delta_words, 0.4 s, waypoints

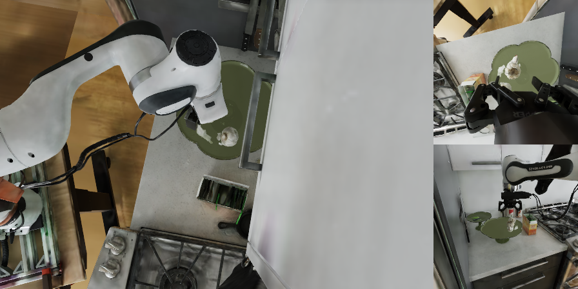R -35 853 262, 0 100 0, 42 0 91, 88. Camera 1071, 0 98 19, 100 0 0

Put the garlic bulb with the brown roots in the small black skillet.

R left 4 down 61 near 1 cw 1 open 1
